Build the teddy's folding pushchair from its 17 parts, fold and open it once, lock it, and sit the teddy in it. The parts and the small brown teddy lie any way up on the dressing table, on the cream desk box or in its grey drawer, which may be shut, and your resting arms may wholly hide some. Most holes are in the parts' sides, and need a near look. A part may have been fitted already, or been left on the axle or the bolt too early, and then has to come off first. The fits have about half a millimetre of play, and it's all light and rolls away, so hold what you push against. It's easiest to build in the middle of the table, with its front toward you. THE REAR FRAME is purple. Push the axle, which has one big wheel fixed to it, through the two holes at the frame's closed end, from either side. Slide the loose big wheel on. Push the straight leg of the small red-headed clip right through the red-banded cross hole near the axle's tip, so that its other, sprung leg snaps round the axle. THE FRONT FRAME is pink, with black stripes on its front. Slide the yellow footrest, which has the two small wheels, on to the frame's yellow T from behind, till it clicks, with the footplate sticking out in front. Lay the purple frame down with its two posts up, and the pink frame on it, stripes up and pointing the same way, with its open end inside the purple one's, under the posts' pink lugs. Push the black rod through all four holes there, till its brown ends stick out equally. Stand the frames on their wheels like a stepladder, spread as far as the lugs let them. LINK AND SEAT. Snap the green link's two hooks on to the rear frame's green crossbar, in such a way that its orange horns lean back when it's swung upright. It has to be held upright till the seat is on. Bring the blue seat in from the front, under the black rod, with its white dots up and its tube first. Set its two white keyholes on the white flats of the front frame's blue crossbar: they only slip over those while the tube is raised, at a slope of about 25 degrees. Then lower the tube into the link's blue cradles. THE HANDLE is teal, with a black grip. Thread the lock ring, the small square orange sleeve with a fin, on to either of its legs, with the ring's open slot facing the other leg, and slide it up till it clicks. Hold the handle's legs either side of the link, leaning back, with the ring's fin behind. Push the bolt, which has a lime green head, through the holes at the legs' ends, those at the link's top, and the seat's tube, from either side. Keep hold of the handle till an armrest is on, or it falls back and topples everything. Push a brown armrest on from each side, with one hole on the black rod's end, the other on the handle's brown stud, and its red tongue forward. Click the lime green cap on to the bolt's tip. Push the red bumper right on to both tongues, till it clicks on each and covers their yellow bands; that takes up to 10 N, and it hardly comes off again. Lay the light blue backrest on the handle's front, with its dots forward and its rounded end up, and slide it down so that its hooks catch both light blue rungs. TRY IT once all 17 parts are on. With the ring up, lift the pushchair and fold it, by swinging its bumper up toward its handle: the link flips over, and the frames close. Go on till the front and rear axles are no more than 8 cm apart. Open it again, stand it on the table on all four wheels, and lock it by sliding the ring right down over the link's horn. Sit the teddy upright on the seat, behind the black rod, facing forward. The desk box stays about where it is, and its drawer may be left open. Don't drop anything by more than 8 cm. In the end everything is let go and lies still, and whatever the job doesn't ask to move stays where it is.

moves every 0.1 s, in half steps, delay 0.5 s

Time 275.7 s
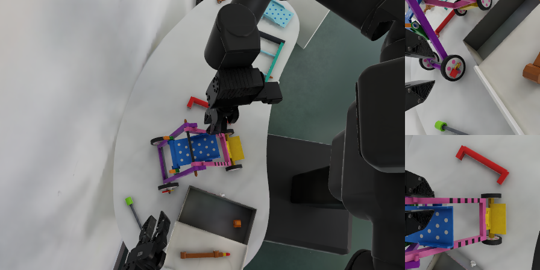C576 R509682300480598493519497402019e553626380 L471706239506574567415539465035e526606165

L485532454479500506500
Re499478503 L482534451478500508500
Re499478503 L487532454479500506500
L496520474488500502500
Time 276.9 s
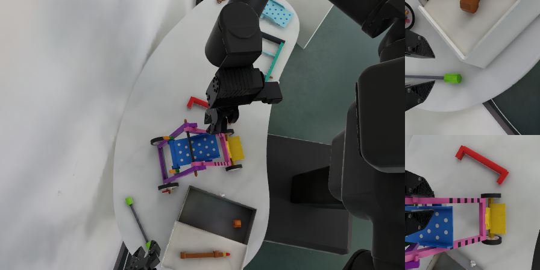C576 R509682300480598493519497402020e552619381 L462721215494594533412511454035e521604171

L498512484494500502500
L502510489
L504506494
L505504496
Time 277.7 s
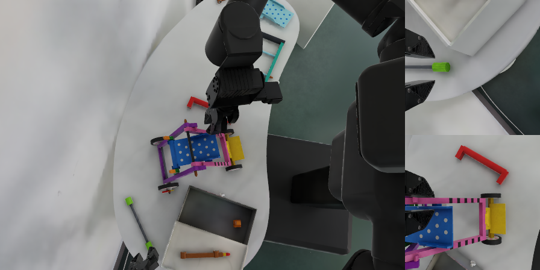C576 R509682300480598493519497402020e552617381 L460725210492596525412505453035e520604172

hold
hold
hold
hold
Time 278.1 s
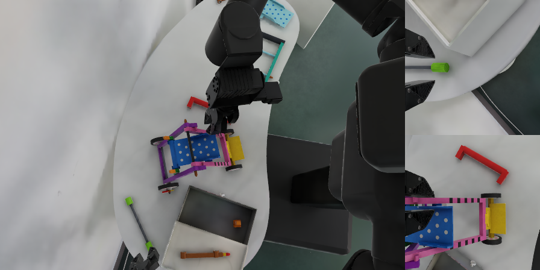C576 R509682300480598493519497402020e552617381 L460725210492596525412505453035e520604172

L501516502498500501494
L500532506496502501494
L503524507498502501495
L500520506
L497522508
L498524507
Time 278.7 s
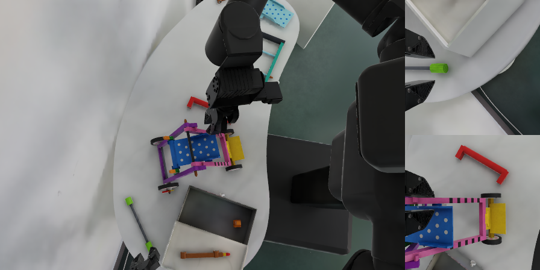C576 R509682300480598493519497402020e552617381 L460726210492597524412504453035e520605172

L500516506
L498512505
L498512505
L498514505
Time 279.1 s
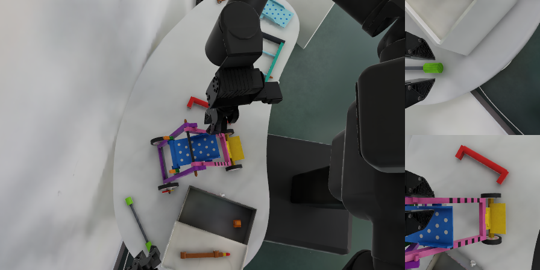C576 R509682300480598493519497402020e552617381 L460731211492597523411503454030e518607174

L498514505
L498510505
L497506503
L499502503502498499471
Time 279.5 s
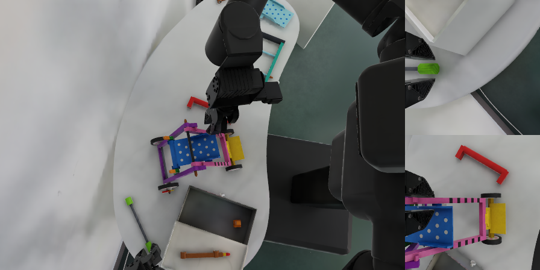C576 R509682300480598493519497402020e552617381 L460734212492597523411503454030e517609176

L499500503502498499471
L499500503500500500480
L499500503501500502484
L499500503501500502484
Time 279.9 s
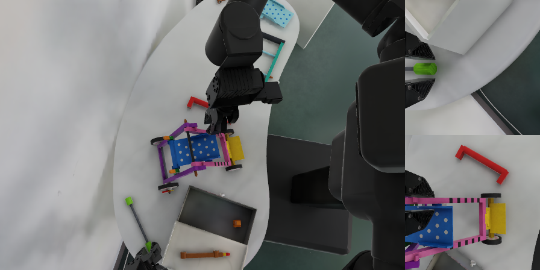C576 R509682300480598493519497402020e552617381 L460737212492597523411503454030e516611177

L501500502502500499484
hold
hold
hold
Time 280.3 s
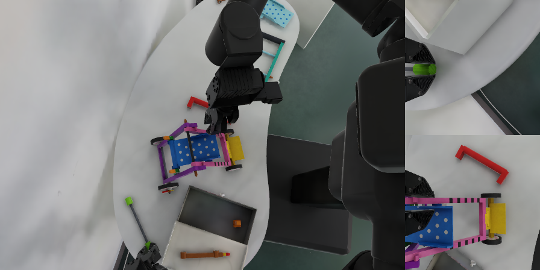C576 R509682300480598493519497402020e552617381 L460737212492597523411503454018e516611177

hold
R496488489489502498518 L500470500
R492478478476504494518 L500440500
R487478483477506496514 L494434500
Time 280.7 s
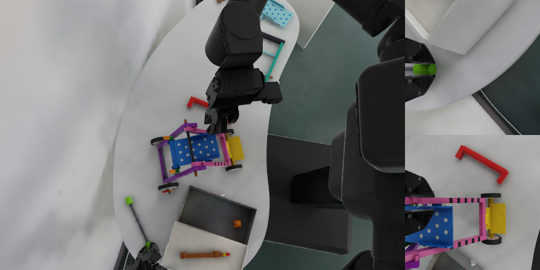C576 R509682300480598493519497402020e552617381 L460737213492597524411504454018e516611177

R488480485479506495505 L500432504504500499490
R490478480476506494500 L511428507506498493490
R487478482476506494500 L509426507509498495490
R489480483476506494500 L512428510512498493490
R489480483476506494500 L519428510513496489490
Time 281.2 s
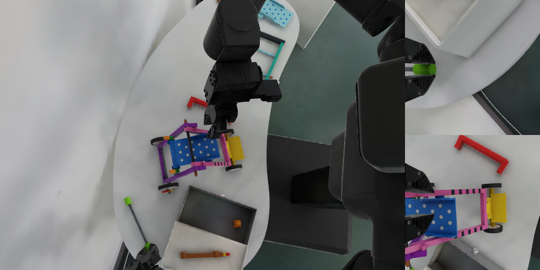C576 R508680297483597483518486403034e553617382 L460731213492597524412504454018e518607175

R490478485476506494500 L518426513515494488490
R490486491486504497500 L508450510511496494490
R490488491486504497500 L511450507511498494490
R491482482479504495500 L521438511513498489490
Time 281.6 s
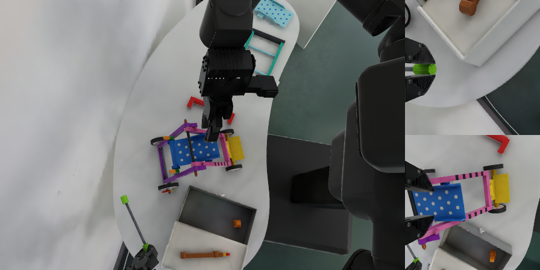C576 R507675293486594468514469406037e556618384 L462717214496596528412510453018e521601171

R489478483476506494500 L518426513515496490490
R492488490485504495500 L510450509511496494490
R492488490485504495500 L512450508510496492490e513478495
R492482484481506494500 L521438511513496489490e515474494
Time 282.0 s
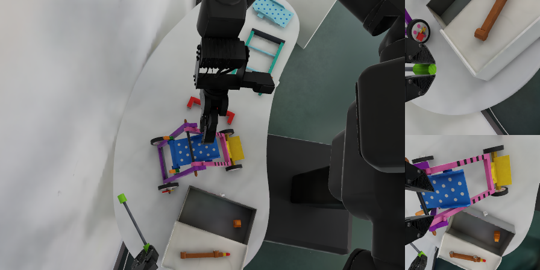C576 R505672289488589455510456411037e558619386 L466706216502593536415520452018e525596167

R491478482476506494500 L519426510515496490490
R492488490485504495500 L511450507511498494490
R492488490485504495500 L514452510510498492490
R491480482479504495500 L525440514514496486490
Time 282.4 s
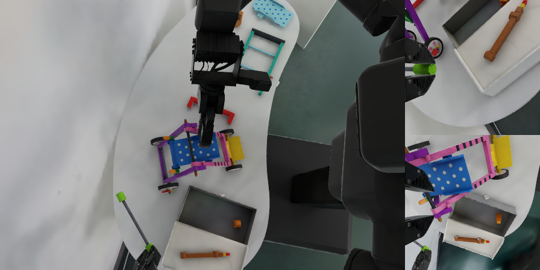C576 R504668286490582444506444417037e559621386 L470695217507589544418530452018e529593164

R491478482476506494500 L525428514518494487490
R493490492486504497500e506522498 L511456507511496494490
R491488488483504496500e506524498 L519460512514496491490
R488478479474506493500 L538450520521494483490
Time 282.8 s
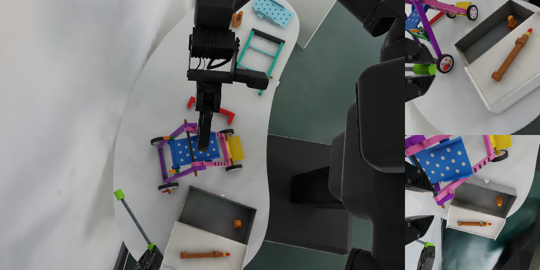C576 R503665283491574434501433425037e560623387 L473683219513585552421540454018e532590163

R490480480476506494500 L532456518518496487490
R490478478474506493500 L540464521520496484490
R488470473467506491500 L556464528526494477490
R492484484480504493500 L563472530529492474490
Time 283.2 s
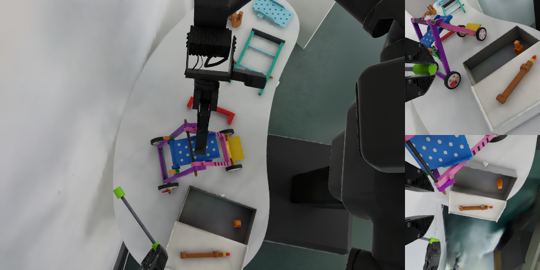C576 R502661279491565424497424435037e561626387 L478673222518578560426551456018e534589161

R498500494 L563480530529492476490
L564488529529492476490
L565492531529492474490
L566496533529494474490
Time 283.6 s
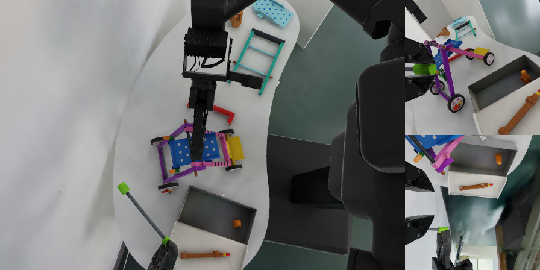C576 R500655274490549413491413452037e562630386 L486665226524566571435566462018e538590158

L567500530529494474490
L564498529531492473490
L563498530531492473490
L562498528529492474490
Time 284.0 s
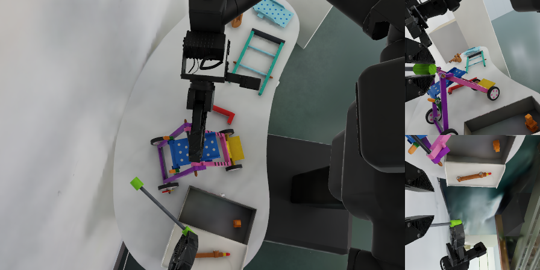C576 R499654273491544411488411457037e562632386 L499661233529545585450582474018e544598152

L561498526529494474490
L557498526531494473490
L555500526531492473490
L553500523528492472490
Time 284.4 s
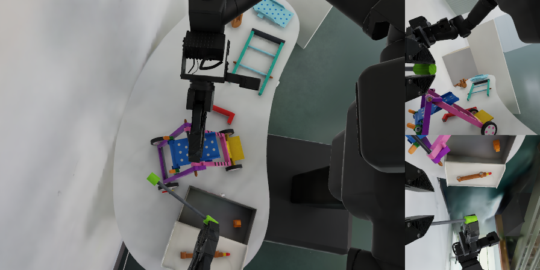C576 R499654273491544411488411457037e562632386 L511661239530521593466594490018e550607148

L551498521528494472490
L533500513517498483490
L531504510513498484490
L528498511518494485490
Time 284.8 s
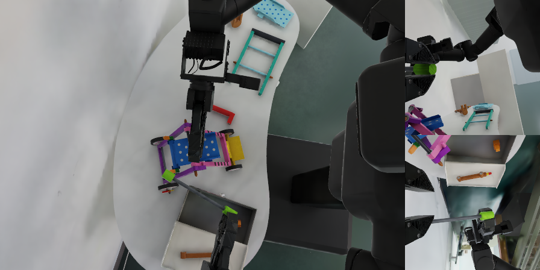C576 R499654273491544411488411457037e562632386 L522660244527495596483598509018e554613146

L532502511517496483490
L520500507510498488490e476498511
L517500506509500490490
L515498507510498492490
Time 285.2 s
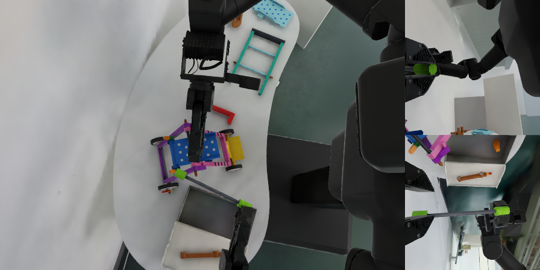C576 R499654273490544411488411457037e562632386 L530660248521476595496597525018e553614147

L518500508509498490490
L515498507509498490490
L515498507510498492490
L515498505510498492490e493518505
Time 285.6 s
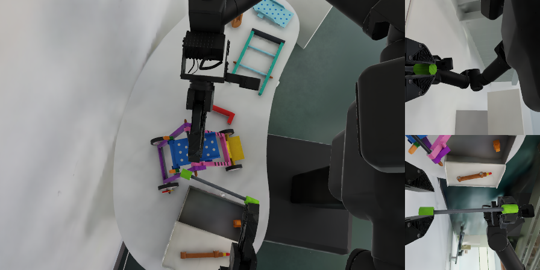C576 R499654273490544411488411457037e562632386 L534659250515466593504594534018e549614149

L510498505506500493490e503516501
L504498500
hold
hold
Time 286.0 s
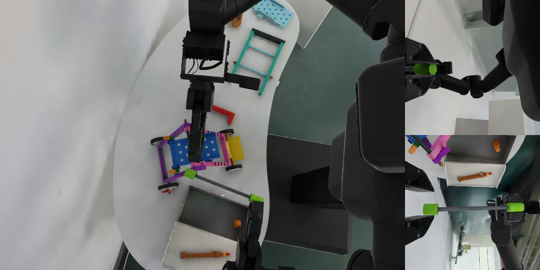C576 R499654273490544411488411457037e562632386 L537659251512459590508591540018e545615150

hold
hold
R496506489
R494512479498498501500
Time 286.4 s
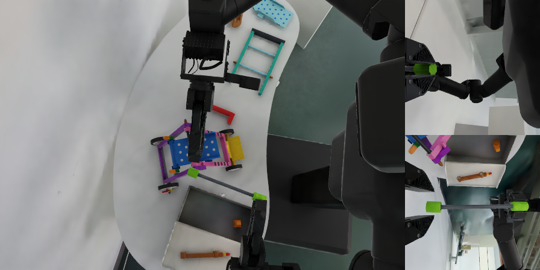C576 R499654273490544411488411457037e562632386 L538659252510456589511590543018e544617151

R497512475
R499512479497498499500
R500508487
R500508489
R500508487
R501508485
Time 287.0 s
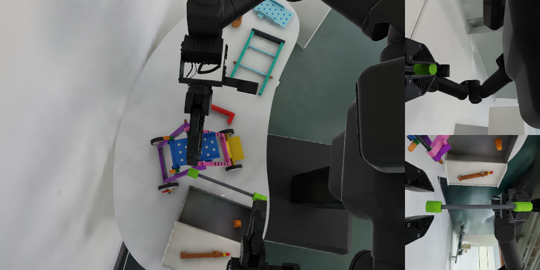C576 R498655271491544411489410457037e561633384 L538659252510456589511589543018e545617151

R502506489
R503506490
R503504490
R504502494498498501463
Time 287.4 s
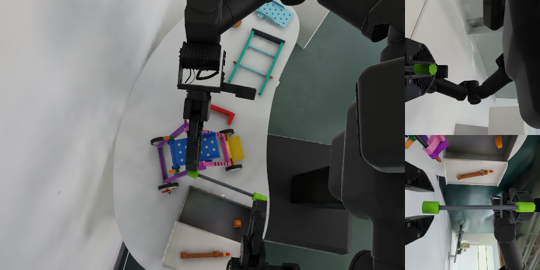C576 R497657268491543410489410458037e559634382 L538659252510456589511589543018e545617151

R503502497498498501463
R502502499500500500473
R500502500500500500481
R502502499500500500481
